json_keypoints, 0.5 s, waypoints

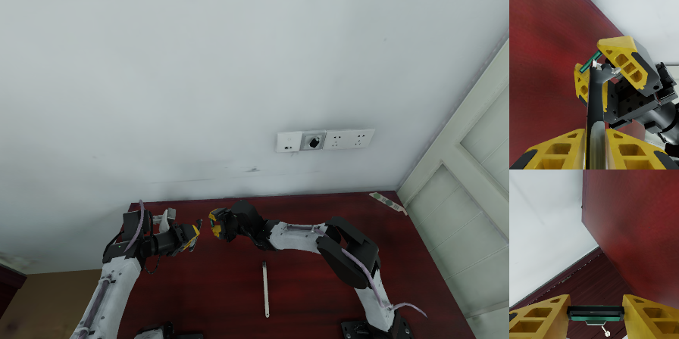R 348 179 129, 43 81 -39, -58 -8 -81, 37. L 278 228 177, 48 -67 -56, 14 -58 80, 13. Camera -75 36 846, 68 -2 -73, -6 -100 -3
{"right": {"points": [296.4, 81.0, 175.8, 364.4, 181.0, 151.6, 331.4, 176.2, 105.6]}, "left": {"points": [220.5, 308.8, 244.9, 280.0, 218.5, 190.4, 275.4, 237.5, 163.9]}}

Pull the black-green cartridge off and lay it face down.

{"right": {"points": [317.2, 83.9, 196.4, 369.0, 174.6, 132.9, 335.6, 162.0, 104.3]}, "left": {"points": [252.2, 289.5, 226.7, 319.4, 236.7, 141.9, 318.4, 254.3, 132.4]}}
